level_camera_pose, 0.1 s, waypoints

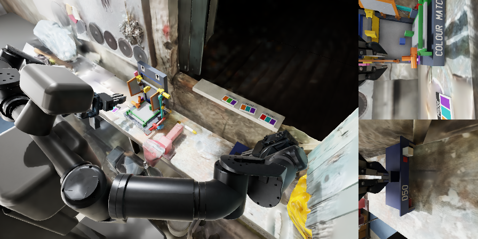R 284 734 404, -41 87 28, -58 -1 -81, 6. L -289 682 706, 61 39 69, -75 1 66, 17. Camera 824, 0 77 64, 100 0 0
R571683351459587528442499419006 L428671427561539569425501566017

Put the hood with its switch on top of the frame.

R571683351458586529441499419010 L428670427561539569425501566018
